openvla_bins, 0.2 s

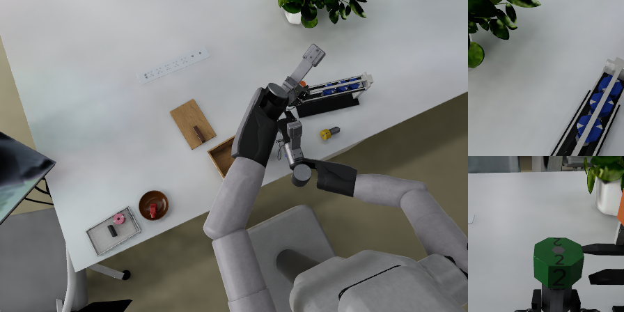R 169 -167 1102, -23 -90 37, 97 -22 5, 25. L 220 -229 976, 47 -36 81, 74 65 -15, 23. Camera 1120, 0 -22 -98

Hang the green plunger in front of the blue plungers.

129 124 129 128 128 128 41 128 128 128 128 128 128 31
